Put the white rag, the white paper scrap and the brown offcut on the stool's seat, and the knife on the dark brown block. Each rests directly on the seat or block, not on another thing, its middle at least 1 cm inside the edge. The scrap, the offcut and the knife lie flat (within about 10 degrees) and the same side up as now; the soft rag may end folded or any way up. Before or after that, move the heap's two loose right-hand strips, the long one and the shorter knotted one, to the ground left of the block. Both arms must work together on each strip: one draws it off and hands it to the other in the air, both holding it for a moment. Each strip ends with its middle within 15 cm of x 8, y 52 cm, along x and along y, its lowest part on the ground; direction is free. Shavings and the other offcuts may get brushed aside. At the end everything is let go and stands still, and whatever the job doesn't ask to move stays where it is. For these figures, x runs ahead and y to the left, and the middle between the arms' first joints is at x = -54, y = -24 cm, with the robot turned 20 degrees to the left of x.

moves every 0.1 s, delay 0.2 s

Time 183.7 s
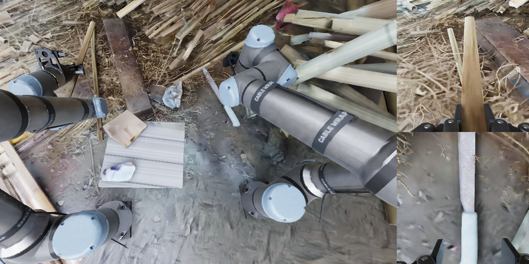C570 R555664357500600500591500542070 L371663393490557582599504509029

L474509509503489497490
L486504505502494498490
L493502503501497499490
L497500501
hold
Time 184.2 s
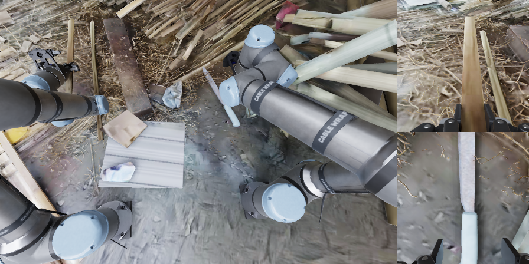C570 R555664357500600500591500542070 L361667397480554582597500524029

hold
L499513506
L496545517
L494577526
L494586526
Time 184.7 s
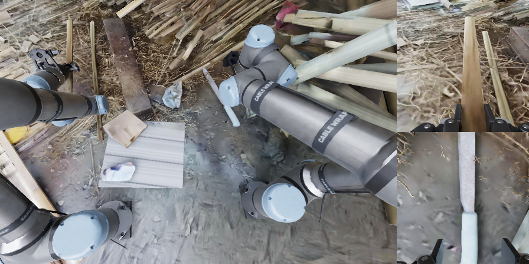C570 R555664357500600500591500542070 L360668398479554582597500525029

L495570520
L497548512
L499527506
L500513503
L501506501
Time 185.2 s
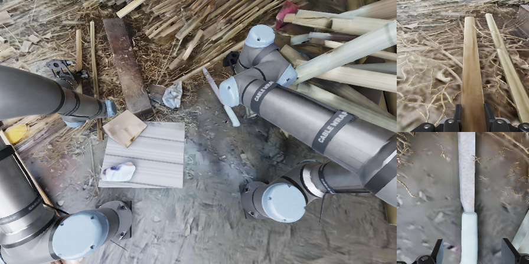C570 R555664357500600500591500542070 L358688404479554582597500525029

L501503500
hold
hold
hold
hold
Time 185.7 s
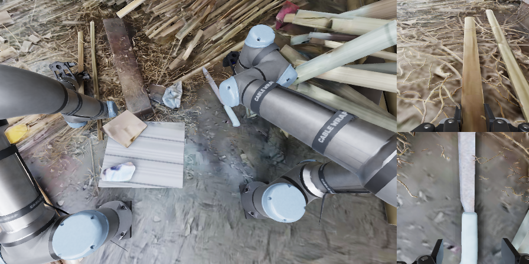C570 R555664357500600500591500542070 L359690404479554582597500525029

L500493500500500500531
L500487500500500500531
L500481500500500500531
L500477500500500500531
L500475500500500500530
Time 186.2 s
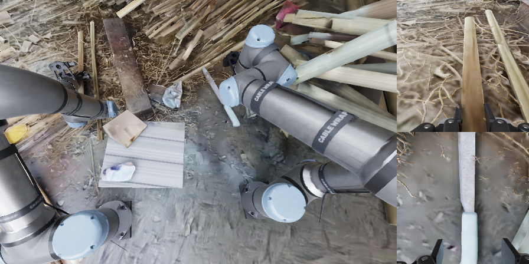C570 R555664357500600500591500542070 L359689404479554582597500525029

L500475499500500500516
L500475499
L500478499
L500484499
L500489499
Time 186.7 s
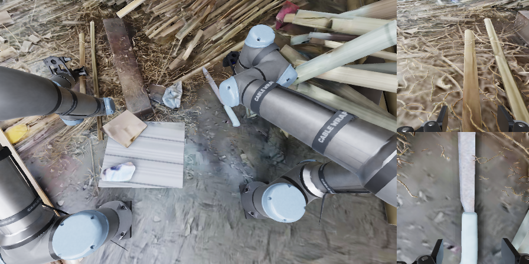C570 R555664357500600500591500542070 L359681404479554582597500525060

L500494499
L500497500
hold
hold
hold
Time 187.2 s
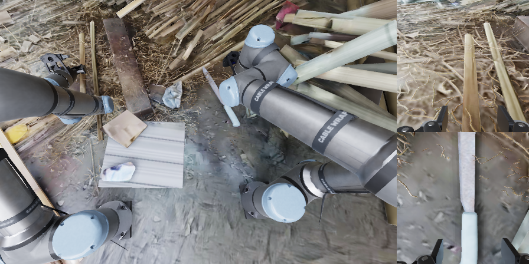C570 R555664357500600500591500542070 L359679404479554582597500525060

R499508501
R498529504
R498555505
R499577504
R501586502
R502576499
R503554498
R503534498
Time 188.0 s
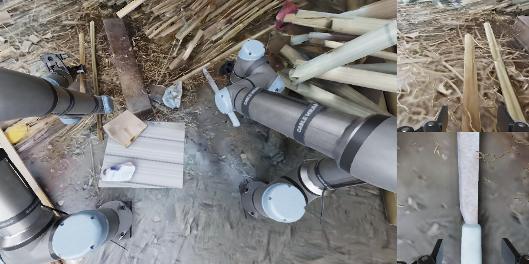C570 R554683359500600500591500542070 L359679404479554582597500525060

R502518499
R501509499
R501504500
hold
hold
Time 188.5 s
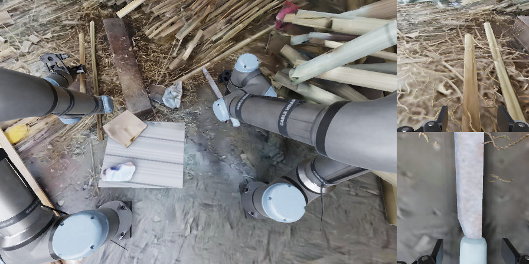C570 R555691358500600500591500542070 L359679404479554582597500525060

hold
hold
hold
R500499500500500500460
R500498500500500500460
R500498500500500500460
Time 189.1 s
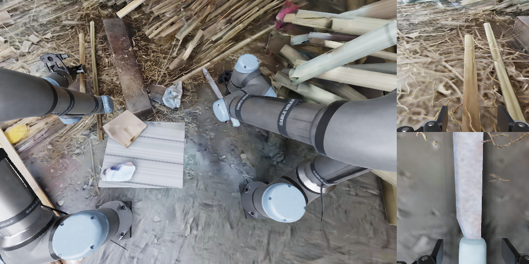C570 R555691358500600500591500542070 L359679404479554582597500525060

R500497500
R499498500500500500460
R499498500500500500460
R499498501501500500465
R499499501501500500465
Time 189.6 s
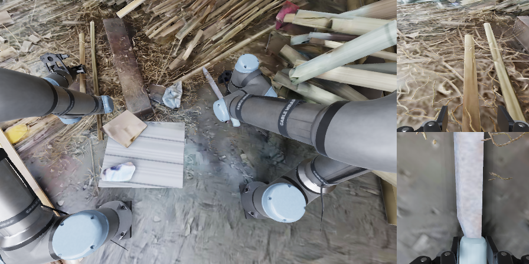C570 R555691358500600499591500542035 L359679404479554582597500525060

R499499501501500500465
hold
hold
hold
hold
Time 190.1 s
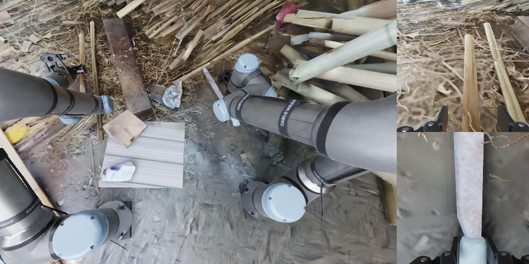C570 R555691358500600500591500542035 L359679404479554582597500525060

hold
R500496499
R498483499
R495464497
R493441494
R493419489
R495401481
R499389472
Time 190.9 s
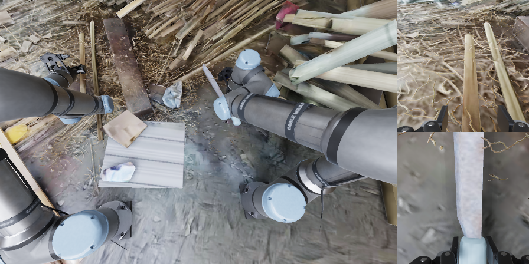C570 R554681357500600500591500542035 L359679404479554582597500525060

R504384463
R509386457
R513396454
R515412456
R514434464
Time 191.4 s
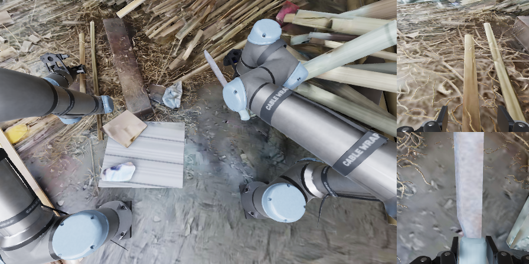C570 R554649348500600500591500542035 L359679404479554582597500525060

R510457475
R506475485
R503486492
R501493496
R501496499
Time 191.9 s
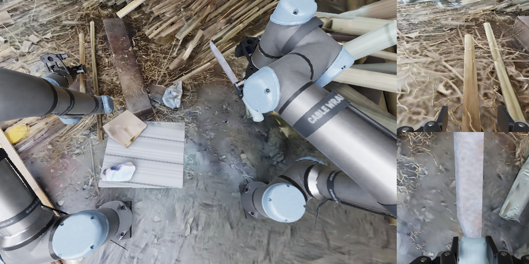C570 R557633339500600500591500542035 L359679404479554582597500525060

hold
hold
R499502502
R500503502
R499503501
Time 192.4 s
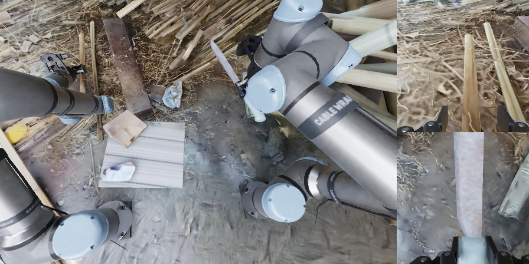C570 R558632339500600500591500542035 L359679404479554582597500525060

R500502501
hold
hold
R497500502
R486497511
R469495524
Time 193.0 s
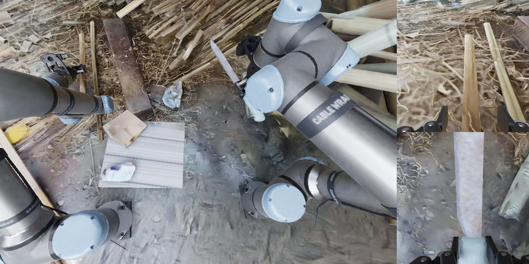C570 R557632339500600500591500542035 L359679404479554582597500525060

R446492540500501500490
R422492555
R398496567500502500490
R415498555
R398505559
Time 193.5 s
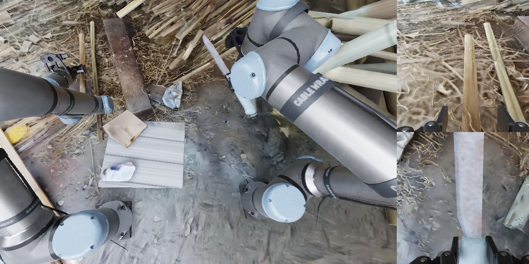C570 R544631349500600500591500542035 L359679404479554582597500525060

R382516562500502500490
R402515549
R382526552
R367538550500502501490
R391533539
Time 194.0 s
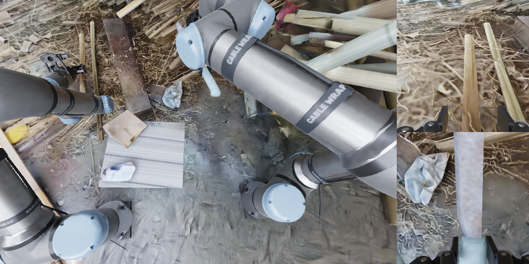C570 R513634367501600500592500540035 L359679404479554582597500525060

R376546536
R409536524
R393549522500502500490
R382561518
R404551513
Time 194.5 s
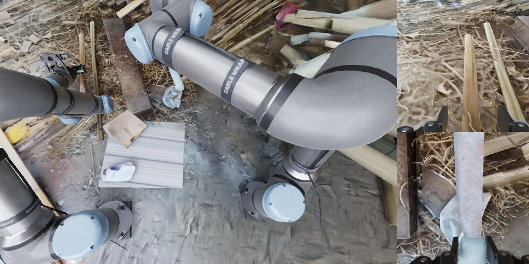C570 R480646379500600500592500539035 L359679404479554582597500525060

R397560508
R401564503501502500490
R403567499
R414563496
R434550495
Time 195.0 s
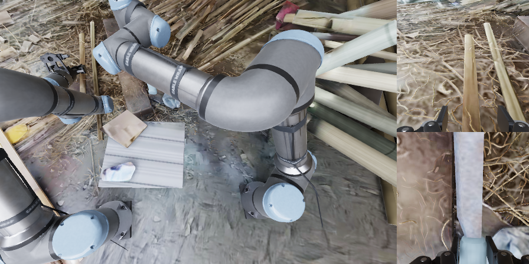C570 R449664382500600500593500537035 L359679404479554582597500525060

R456533495
R474519497
R486509498
R492503499
R496500499
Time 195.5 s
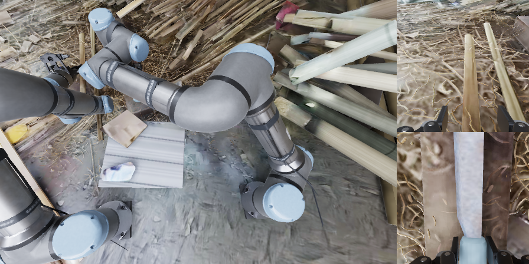C570 R433677381500600500593500537035 L359679404479554582597500525060

R497499499
R498498500
hold
hold
hold
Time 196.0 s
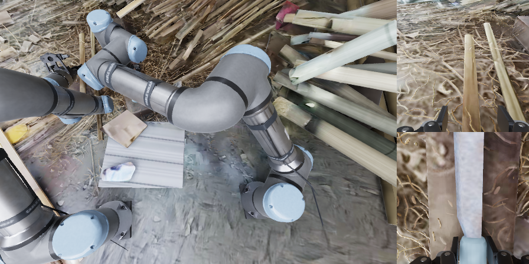C570 R432677381500600500593500536035 L359679404479554582597500525060

hold
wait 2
R501494500499500500540
R501488500500500500540
R500482500500500500540
R500478500500500500540
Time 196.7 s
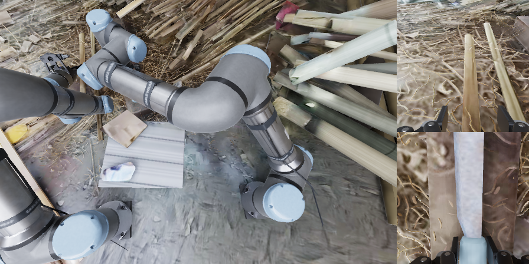C570 R432676381500600500593500536035 L359679404479554582597500525060

R500474500500500500540
R500474500500500500531
R500474500500500500515
R500473500500500501512
R500478500500500501509
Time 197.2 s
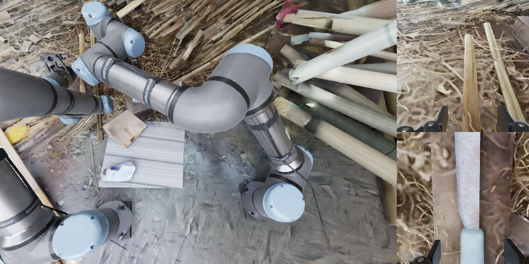C570 R432670381501600500593499536079 L359679404479554582597500525060

R500484500
R500490500
R500494501
R500497501
R500498501
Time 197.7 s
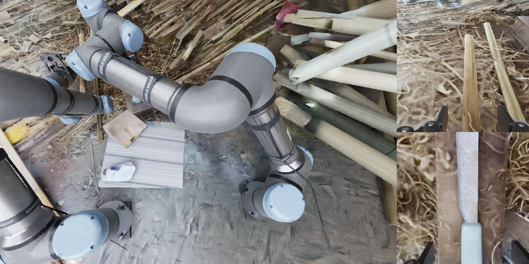C570 R432665381500600500593500536088 L359679404479554582597500525060

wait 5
R502501500
R506503503499502502500
R514507507499505505500
R523511510498508508500
R533514514497511512500
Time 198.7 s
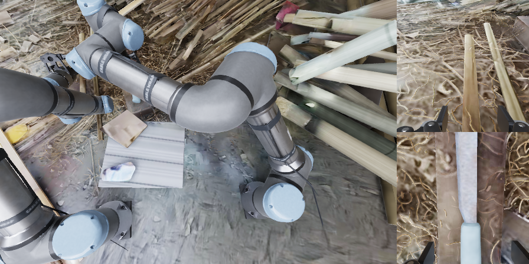C570 R433665382499600500593501536088 L359679404479554582597500525060

R544516515496513515500
R555517515495515519500
R565517512495516521500
R574516508495517523500
R582513501496517525500
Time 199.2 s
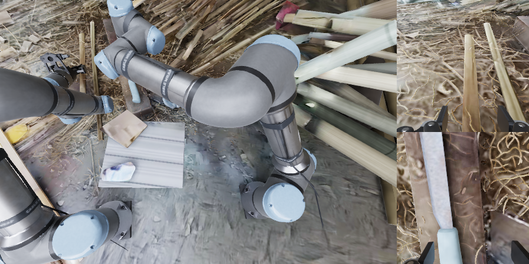C570 R447670386482598497596519522088 L359679404479554582597500525060

R588510493496517525500
R591506485497517525500
R592503477498516525500
R590500470498515524500
R585497465499513522500
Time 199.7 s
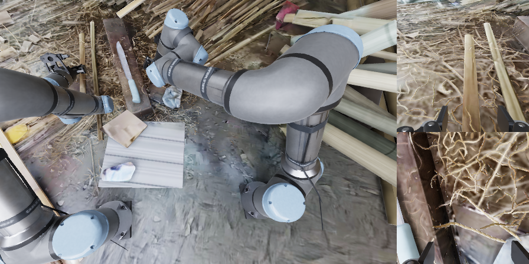C570 R470672385459591498591541506088 L359679404479554582597500525060

R578495462499511520500
R568494462500509517500
R555494466500507514500
R540495473500505510500
R526497482500503507500
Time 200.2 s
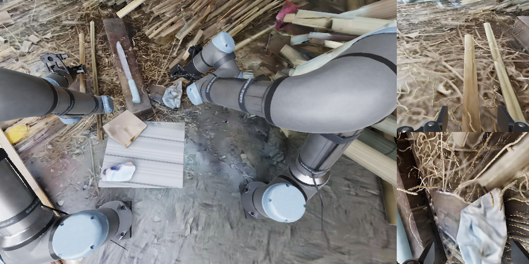C570 R493671375440580504580560495088 L359679404479554582597500525060

R515498489500502504500
R508499494
R504500497
R502500498
hold
